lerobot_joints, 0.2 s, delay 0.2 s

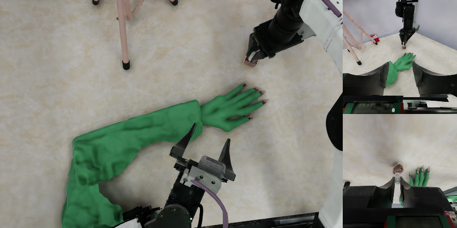R joints 4 133 116 -72 0 77, 446 -244 56, 0 0 -100, -96 -29 0, 15. L joints -73 108 39 75 -42 5, 240 -87 149, 85 -52 5, -52 -85 -2, 71. Camera 147 9 767, 24 -4 -97, -12 -99 1
{"right_j1.pos": 3.8, "right_j2.pos": 133.1, "right_j3.pos": 116.0, "right_j4.pos": -71.6, "right_j5.pos": 0.3, "right_j6.pos": 76.6, "right_grip.pos": 16, "left_j1.pos": -73.1, "left_j2.pos": 108.5, "left_j3.pos": 38.7, "left_j4.pos": 74.7, "left_j5.pos": -41.6, "left_j6.pos": 4.9, "left_grip.pos": 79}

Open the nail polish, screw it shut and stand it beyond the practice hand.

{"right_j1.pos": 3.8, "right_j2.pos": 133.3, "right_j3.pos": 115.6, "right_j4.pos": -71.2, "right_j5.pos": 0.0, "right_j6.pos": 76.5, "right_grip.pos": 68, "left_j1.pos": -73.1, "left_j2.pos": 108.5, "left_j3.pos": 38.7, "left_j4.pos": 74.7, "left_j5.pos": -41.6, "left_j6.pos": 4.9, "left_grip.pos": 80}
